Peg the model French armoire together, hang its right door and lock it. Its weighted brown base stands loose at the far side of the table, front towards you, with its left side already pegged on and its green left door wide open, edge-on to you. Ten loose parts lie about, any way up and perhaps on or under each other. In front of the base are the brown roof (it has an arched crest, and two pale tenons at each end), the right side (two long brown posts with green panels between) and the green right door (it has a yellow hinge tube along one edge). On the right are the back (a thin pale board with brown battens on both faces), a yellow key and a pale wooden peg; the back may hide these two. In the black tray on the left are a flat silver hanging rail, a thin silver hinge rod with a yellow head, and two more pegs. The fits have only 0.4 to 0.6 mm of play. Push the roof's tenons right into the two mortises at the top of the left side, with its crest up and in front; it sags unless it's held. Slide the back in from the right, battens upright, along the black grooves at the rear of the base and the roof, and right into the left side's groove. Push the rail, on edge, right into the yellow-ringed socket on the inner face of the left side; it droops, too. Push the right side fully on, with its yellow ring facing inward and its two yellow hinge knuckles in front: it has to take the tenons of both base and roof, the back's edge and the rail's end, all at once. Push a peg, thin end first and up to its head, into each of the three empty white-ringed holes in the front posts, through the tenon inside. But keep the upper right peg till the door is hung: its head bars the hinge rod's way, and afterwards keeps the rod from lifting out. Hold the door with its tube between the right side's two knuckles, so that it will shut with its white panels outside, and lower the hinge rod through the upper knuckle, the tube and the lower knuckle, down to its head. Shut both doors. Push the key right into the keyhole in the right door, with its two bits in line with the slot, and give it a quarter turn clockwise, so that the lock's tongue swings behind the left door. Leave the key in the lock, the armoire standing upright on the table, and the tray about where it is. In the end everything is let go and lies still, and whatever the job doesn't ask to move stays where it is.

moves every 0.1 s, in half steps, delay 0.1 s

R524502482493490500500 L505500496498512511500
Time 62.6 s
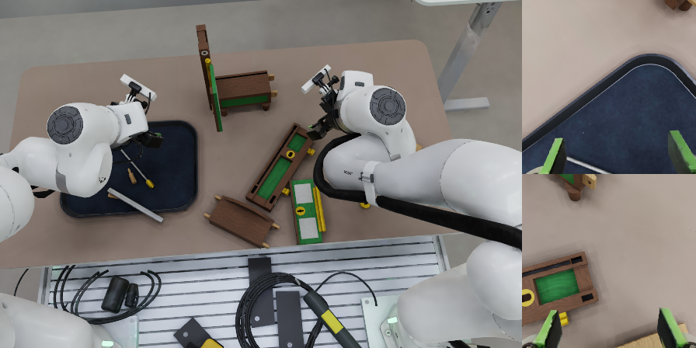C565 R536767417478586547574483565085e593658297 L424767409515586549587511453084e387657283

R548506463484480499500 L509502491498522521500
R539500469488486501500 L506498495499514516500
R533496471494492502500 L510500490498512514500
R540508464493490500500 L518502480497518517500
R552506460491490501500 L523500481497516517500
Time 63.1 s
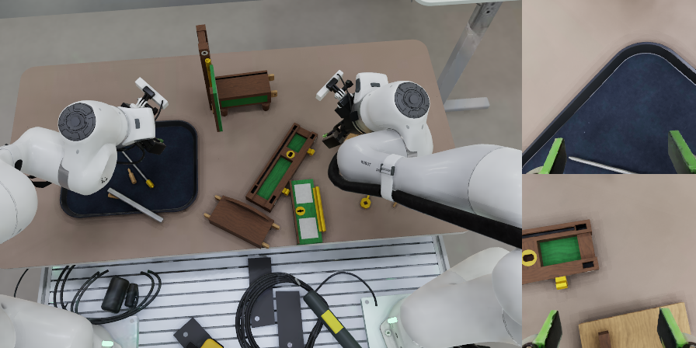C565 R545769410475589537567488574085e601659292 L427767407510589545577522440084e388657282

R550498459492490503460 L525500477497516517500
R547504459493488500460 L529504472497520520500
R549504462493488500460 L533500471497518517500
R549502465491486501465 L538500468497518517500
R548504463487482502474 L545504460494522519500
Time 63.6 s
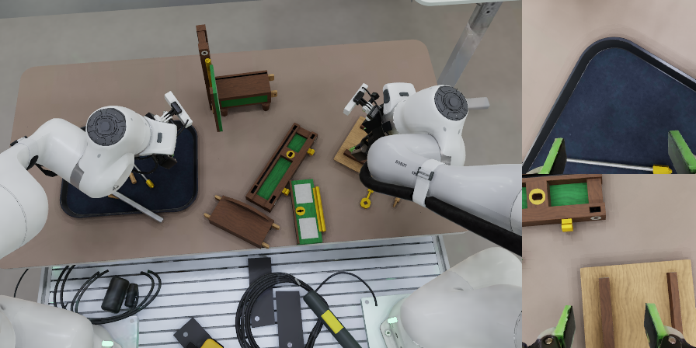C565 R559770400471592527559495581060e611662282 L435768400504591542561531427084e390657279

R537502473488486501483 L542504465496516515500
R516496488496494501491 L538500468495514514500
L542504462494518516500
L550504459493518515500
L548502463495518514500
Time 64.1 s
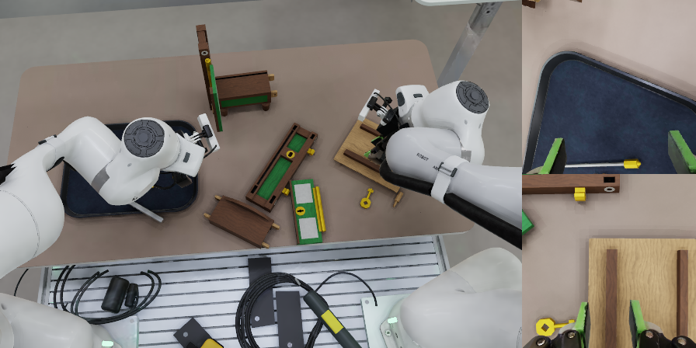C565 R565770395468593520552500585038e615664278 L447769389497593537542535416084e392657277

L546506462493520515500
L551506458493518515500
L552504460493518515500
L551504461493520515500
L551506458493518515500
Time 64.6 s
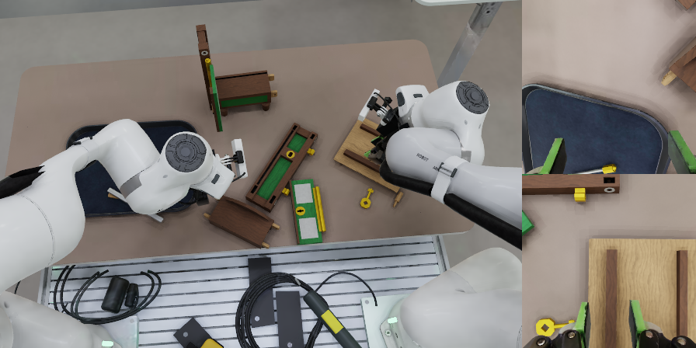C565 R565770395468593520552500585038e615664278 L460771378491594532521534408084e394657279

L550504459493518515500
L551504461492520516500
L548504463492518513500
L548504463491520514500
L548504461489524515500
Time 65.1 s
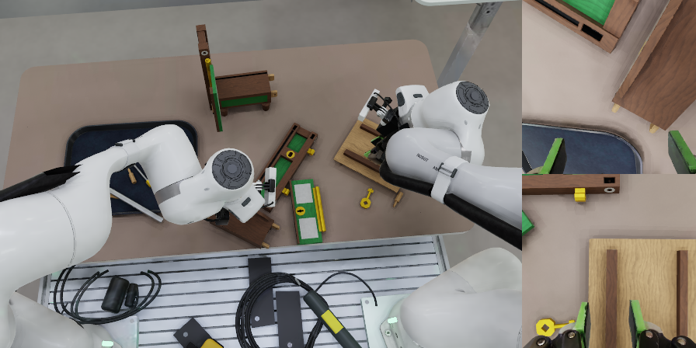C565 R564770395468593520552500585038e615664278 L473772367484595528499528404084e398658285

L541504468491518511500
L536502474491516511500
L528502477491518511500
L532502477491516511500
L521500488495510506500
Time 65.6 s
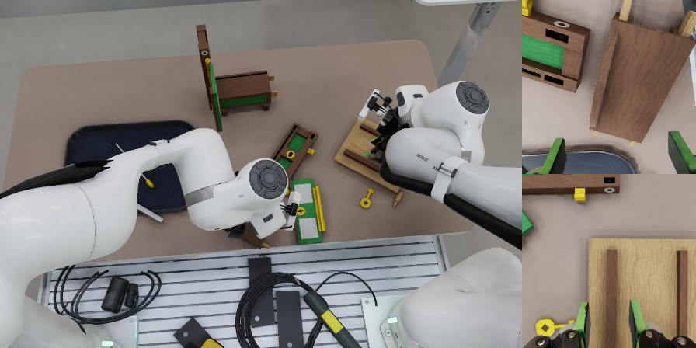C565 R564770395468593520552500585038e615664278 L483774358478595522479518404084e403659291

L513500491495510506500
L512500489493514507500
L515500487493512507500
L514500492495510506500
L513500493495510506500
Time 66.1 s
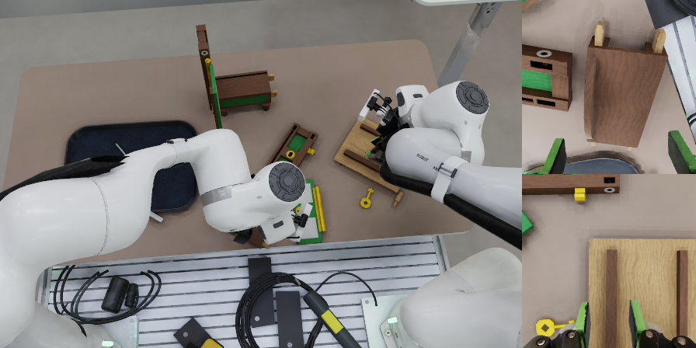C565 R564770395468593520552500585038e615664278 L487774355475595519468511406084e406660296

L508500494498506504500
L508500494493512507500
L507500493487522512500
L510500493488518511500
L507498500495506504500
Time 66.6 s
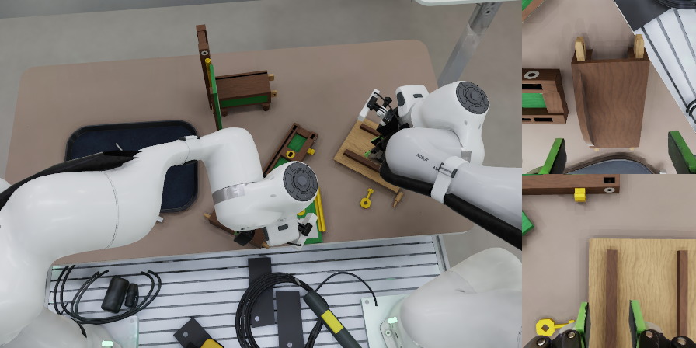C565 R564770395468593520552500585038e615664278 L489774353470594516455501411084e409661299

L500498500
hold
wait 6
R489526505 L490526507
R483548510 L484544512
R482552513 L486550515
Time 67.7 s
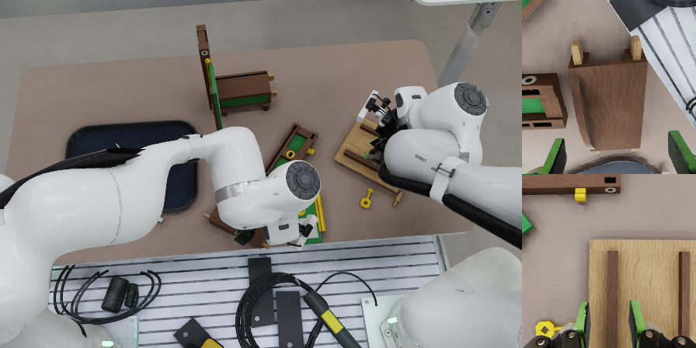C565 R563773395468593520552500585038e614663280 L488777354470594515454499411084e409662301

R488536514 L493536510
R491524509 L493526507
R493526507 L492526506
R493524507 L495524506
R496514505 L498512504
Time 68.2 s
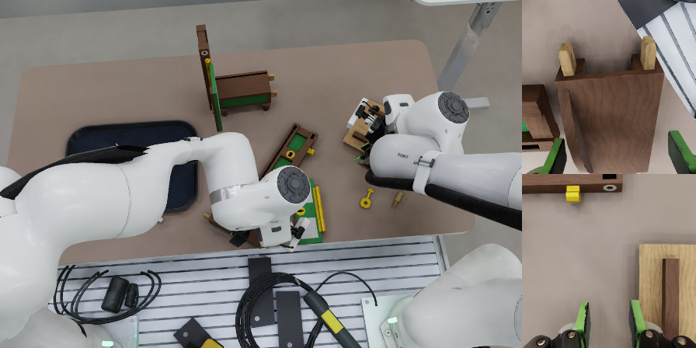C565 R560782397468593520553500585038e611660291 L486786355470594515454499411084e411663304

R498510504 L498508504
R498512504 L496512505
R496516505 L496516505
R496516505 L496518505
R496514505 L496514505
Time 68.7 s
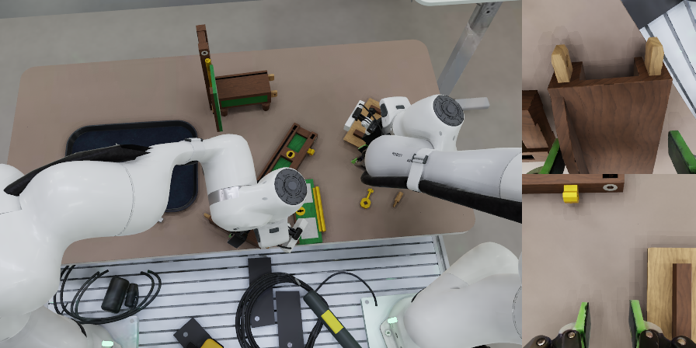C565 R559785398468593520552500585038e610660295 L485789356470594515454499411084e411663305

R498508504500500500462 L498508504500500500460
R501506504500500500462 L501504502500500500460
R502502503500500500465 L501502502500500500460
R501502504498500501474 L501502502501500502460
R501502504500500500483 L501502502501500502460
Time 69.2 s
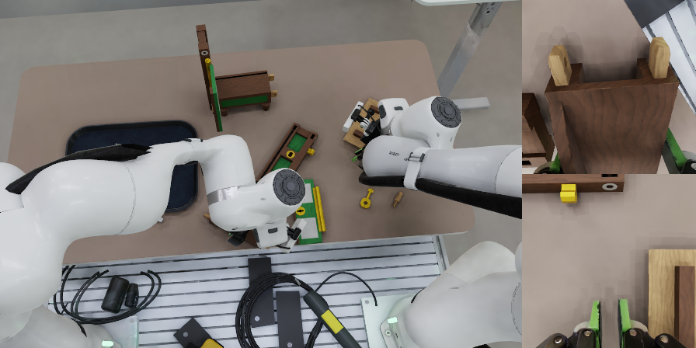C565 R559786398468593520553500585013e609660296 L484790356470594515454499411073e411664306

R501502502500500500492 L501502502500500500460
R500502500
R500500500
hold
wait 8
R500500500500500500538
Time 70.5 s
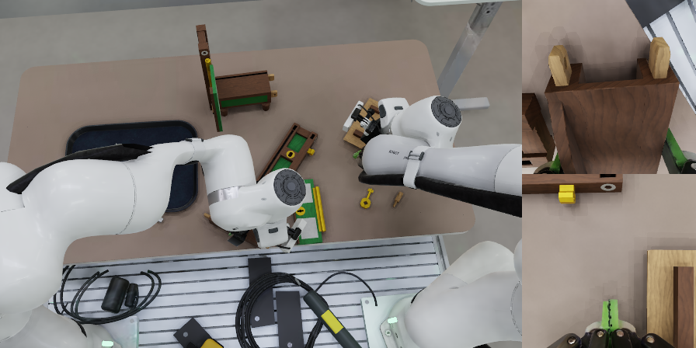C565 R559786399468593520553500585000e609659297 L484790356470594515454499411073e411664306

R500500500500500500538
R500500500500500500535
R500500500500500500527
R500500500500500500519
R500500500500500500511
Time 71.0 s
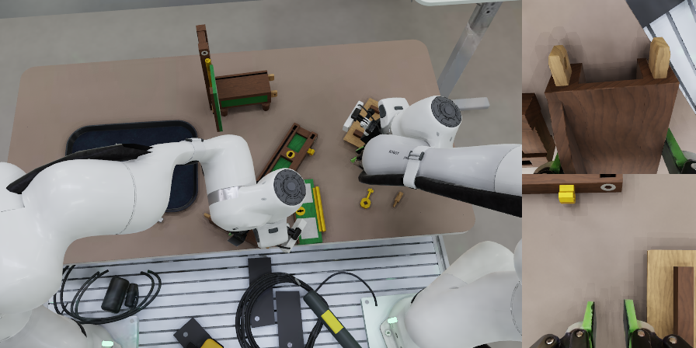C565 R559786399468593520553500585032e609659297 L484790356470594515454499411073e411664306

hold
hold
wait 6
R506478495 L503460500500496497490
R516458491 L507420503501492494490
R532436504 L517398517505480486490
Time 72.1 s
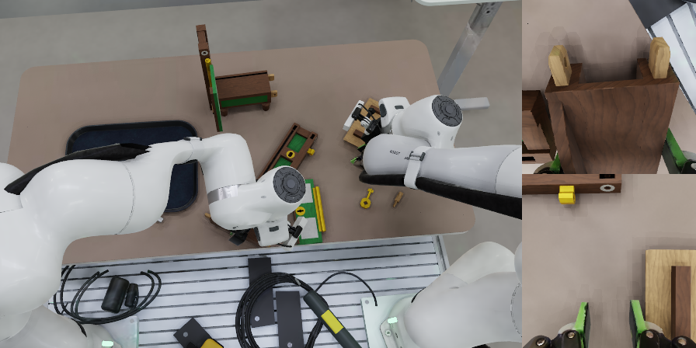C565 R559784398468593520553500585039e609660295 L485786357471595515456500410073e411663305

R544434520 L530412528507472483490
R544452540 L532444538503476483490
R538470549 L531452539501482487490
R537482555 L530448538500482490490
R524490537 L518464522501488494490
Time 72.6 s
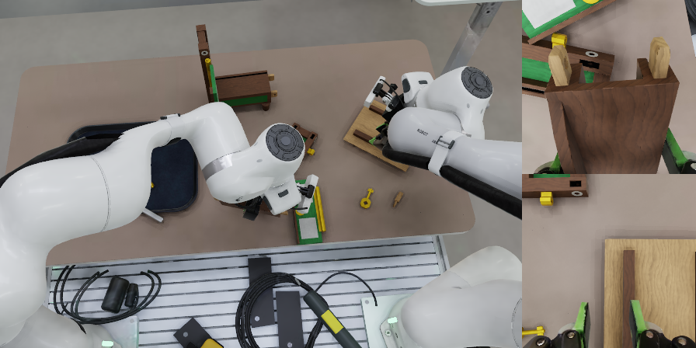C565 R570771407468593521553499585039e612661289 L493768366483598514476509403073e407661301

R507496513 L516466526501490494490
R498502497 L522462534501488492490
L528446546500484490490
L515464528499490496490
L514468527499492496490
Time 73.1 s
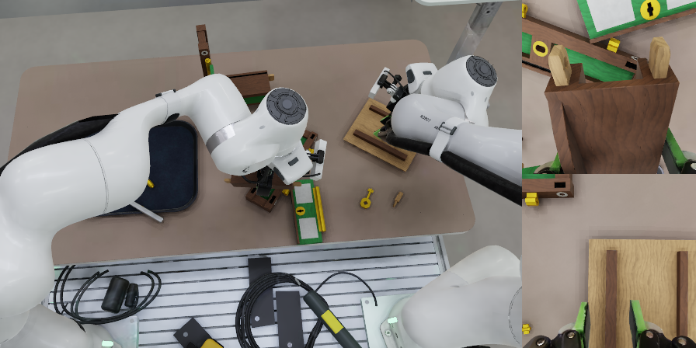C565 R572770410468593520553500585039e611660292 L499758376489599513488512401073e408662305

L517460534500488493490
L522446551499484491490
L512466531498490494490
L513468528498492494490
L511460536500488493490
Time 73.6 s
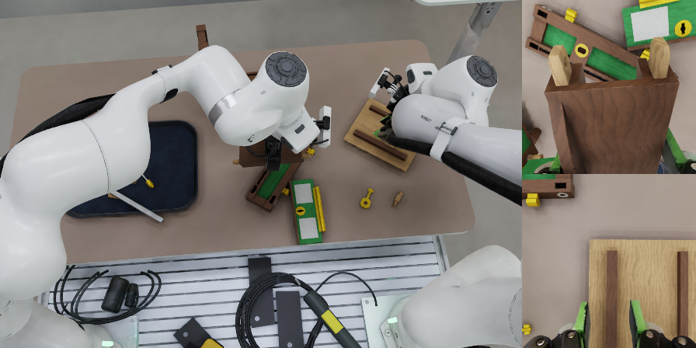C565 R572770410468593520553500585039e611660292 L503750386494599512499512401073e410665310

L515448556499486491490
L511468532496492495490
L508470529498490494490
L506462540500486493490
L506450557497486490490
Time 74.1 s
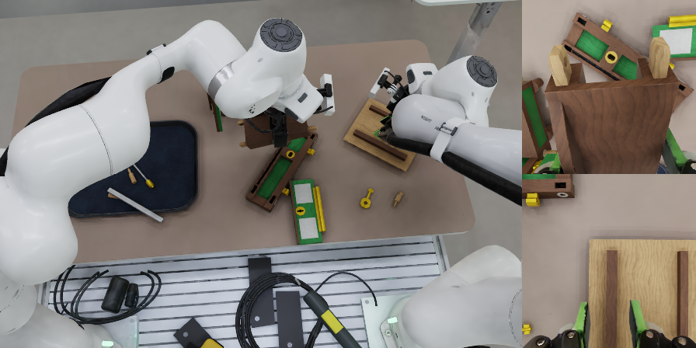C565 R572770410468593520553500585039e611660292 L506741398500599512512511401073e412667316

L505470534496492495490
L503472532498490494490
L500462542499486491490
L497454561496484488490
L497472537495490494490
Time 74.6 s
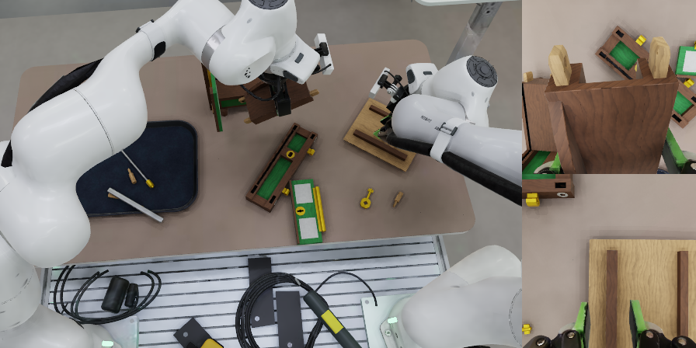C565 R572770410468593520553500585039e611660292 L506733411508599511525509404073e413671322

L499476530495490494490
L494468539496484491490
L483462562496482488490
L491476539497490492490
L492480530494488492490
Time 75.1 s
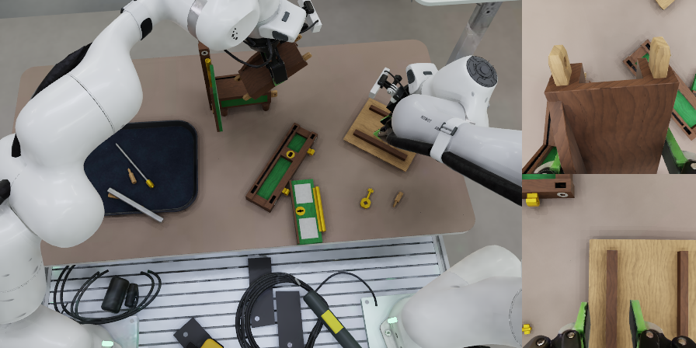C565 R572770410468593520553500585039e611660292 L504727425515598510538503408073e414677330

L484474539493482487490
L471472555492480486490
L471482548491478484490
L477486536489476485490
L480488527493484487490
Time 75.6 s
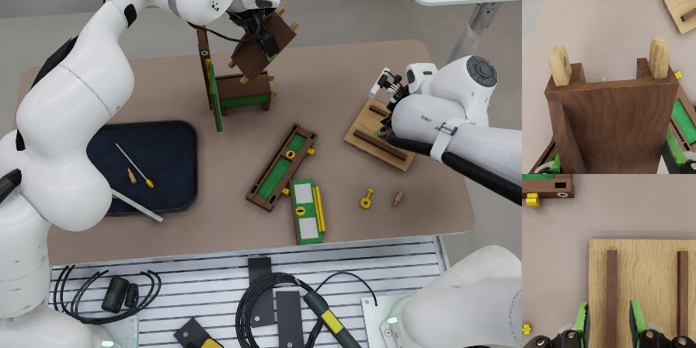C565 R572770410468593520553500585039e611660292 L498724438524597507555492417073e413682337

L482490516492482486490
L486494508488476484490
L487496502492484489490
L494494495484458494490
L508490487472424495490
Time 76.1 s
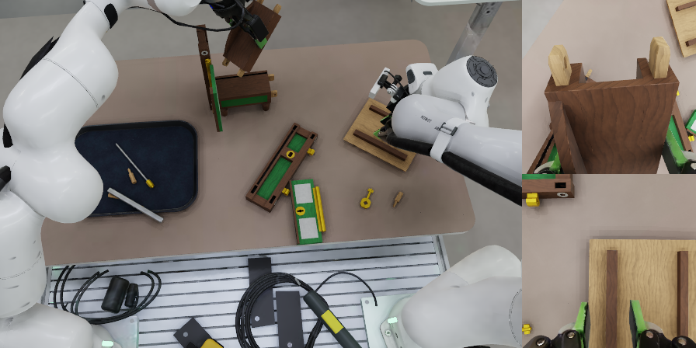C565 R572770410468593520553500585039e611660292 L493724443534594505571478433073e409681338

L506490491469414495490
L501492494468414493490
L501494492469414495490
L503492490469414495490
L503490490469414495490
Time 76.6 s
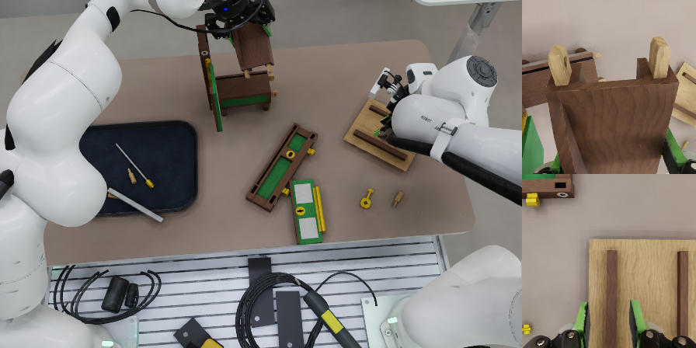C565 R572770410468593520553500585039e611660292 L493724443534594506593466514073e411681337

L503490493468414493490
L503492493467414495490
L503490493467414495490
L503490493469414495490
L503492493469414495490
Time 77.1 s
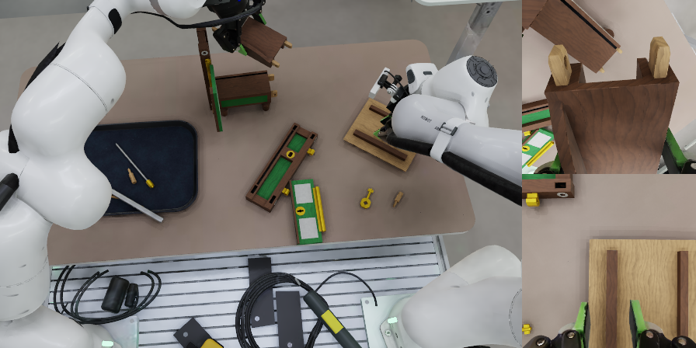C565 R572770410468593520553500585039e611660292 L493724443534594505546478586073e413680335

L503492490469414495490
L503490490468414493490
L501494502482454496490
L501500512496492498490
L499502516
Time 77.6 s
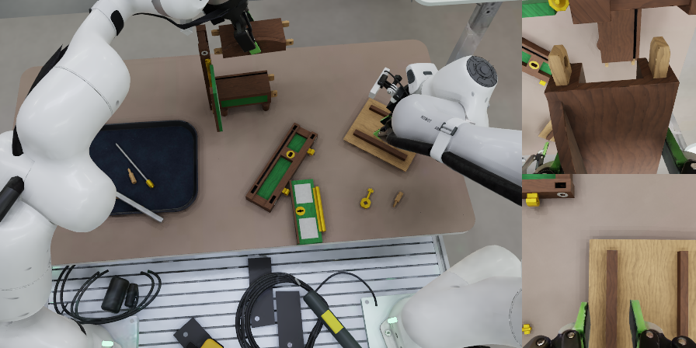C565 R572770410468593520553500585039e611660292 L494724444534594506485499599073e414680335

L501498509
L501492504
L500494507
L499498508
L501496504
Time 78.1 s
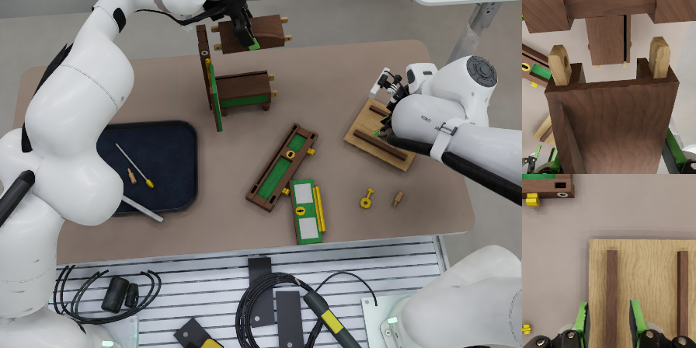C565 R572770410468593520553500585039e611660292 L493726448534594506484499599073e415684338

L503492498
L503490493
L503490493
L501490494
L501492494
